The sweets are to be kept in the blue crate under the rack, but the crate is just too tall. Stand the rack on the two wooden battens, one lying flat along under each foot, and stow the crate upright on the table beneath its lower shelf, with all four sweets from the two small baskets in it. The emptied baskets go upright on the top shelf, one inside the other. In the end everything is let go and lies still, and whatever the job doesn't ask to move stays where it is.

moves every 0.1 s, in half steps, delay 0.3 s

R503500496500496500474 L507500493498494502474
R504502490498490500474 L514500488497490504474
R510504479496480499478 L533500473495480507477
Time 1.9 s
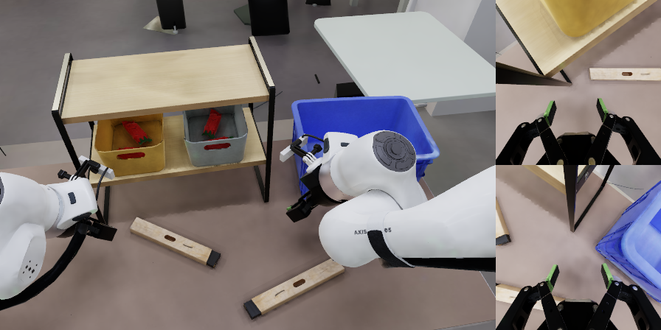C547 R535681391472585546569485571088e600568278 L419683375509587548592511463087e397569249

R513504472496472499488 L541500462490470509487
R516504466494468499500 L550500456490466513500
R516506464494466499500 L549498459490466513500
R516504466494464499500 L549500459490464511500
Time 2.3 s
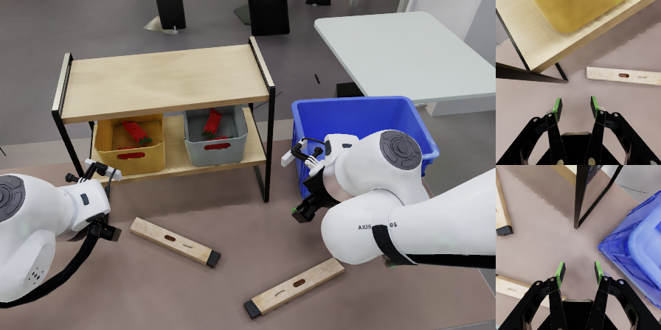C547 R536682388468586541561485578063e604569279 L424684371502589545596511473063e401569247

R516506466494464499500 L549500459490464511500
R516506466494464499500 L549500463492466511500
R516506466494466499500 L550502466492466509500
R516504466494466499500 L551504476495464507500
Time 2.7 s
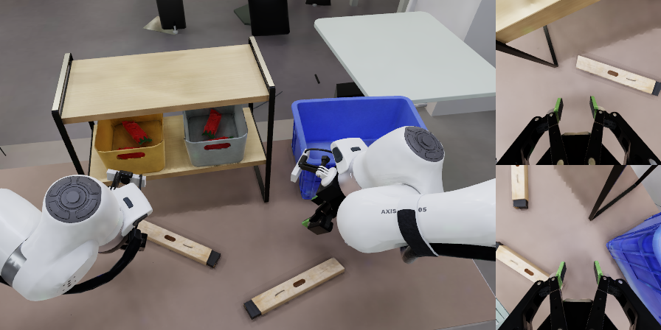C547 R539684381461588529538487591062e614570278 L435684362485592536598517497061e408570242

R516504466494464499500 L552502482497464506500
R516504466494464499500 L553502488499466504500
R517506468494466499500 L552504490500466502500
R515506468494466497500 L551504498502466500500
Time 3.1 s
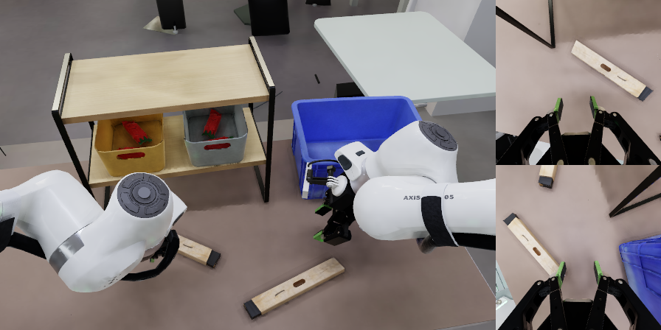C547 R543686374457589514513491599062e622572277 L446685355472592526595523522061e412570246

R515504468494466497500 L552504505504466501500
R517504468494466499500 L551506510508466499500
R517504468496464499500 L552506515511466498500
R517504468496466499500 L551506521513466496500
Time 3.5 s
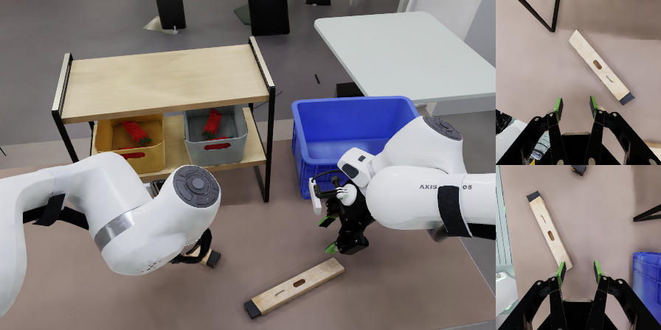C547 R546687366457590499486495599062e626573277 L457686353466592518586523546061e412571259

R515504470494470497500 L551504525515466496500
R511502482496480497500 L550506527515468496500
R505500493498488500500 L543506523513472496500
R503500496500492500500 L529504519511480498500
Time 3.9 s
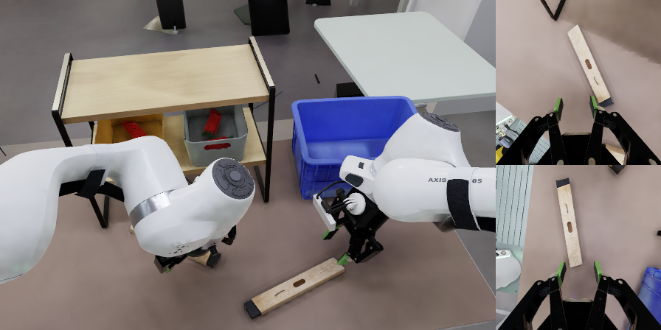C547 R550689359460591485462498592062e629574278 L468687356464592517571515568061e410574275

L522500516508484499500
L522500512508486499500
L522502512506488499500
L514502510504490499500
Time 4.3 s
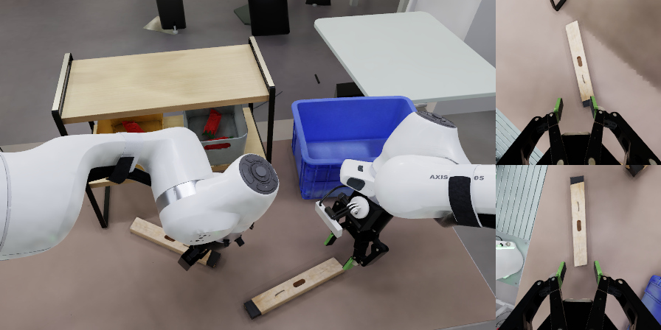C547 R551689357462591480454500589062e629574279 L476688360464592518558507581061e411578285

L511502510504490499500
L509500508504492501500
L511502506504494501500
L513500508504492499500
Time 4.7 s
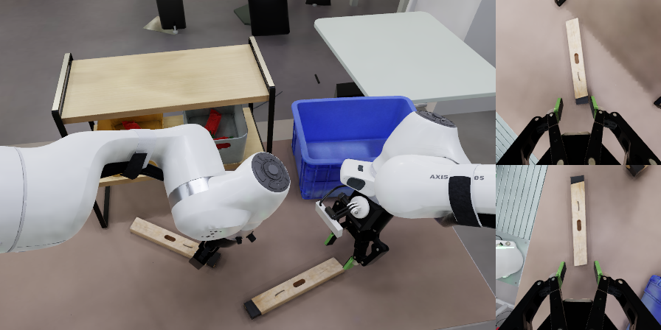C547 R551689357462591480453500588062e629574279 L480689362464591518550503586061e413581289

L511500508504492499500
L505500505
hold
hold
